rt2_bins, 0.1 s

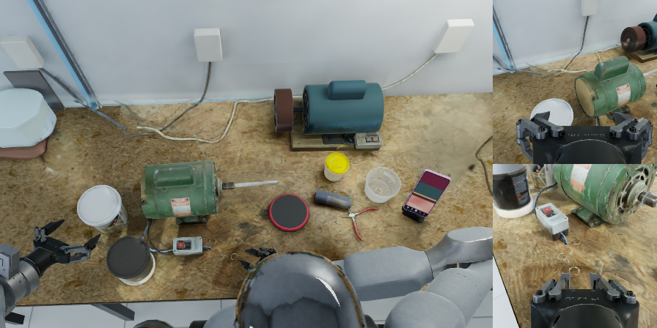R 285 67 36, 44 62 -65, 82 -57 0, 32. L 303 456 280, 74 -30 -60, -39 -92 -1, 102. Camera -41 46 1210, 48 0 -88, -3 -100 -2

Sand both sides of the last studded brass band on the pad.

0 127 130 127 129 127 129 175 128 128 128 128 128 128 0
